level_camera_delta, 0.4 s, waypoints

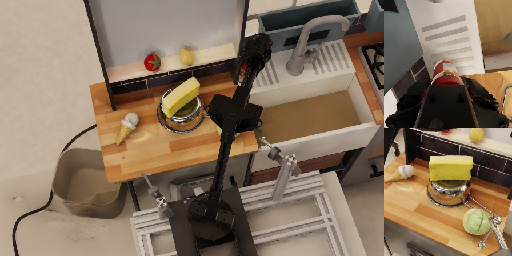R 149 1279 795, -8 96 26, -4 26 -97, 46. Camera 1360, 0 90 43, 100 0 0

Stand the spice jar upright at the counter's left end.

R507464481491499491483
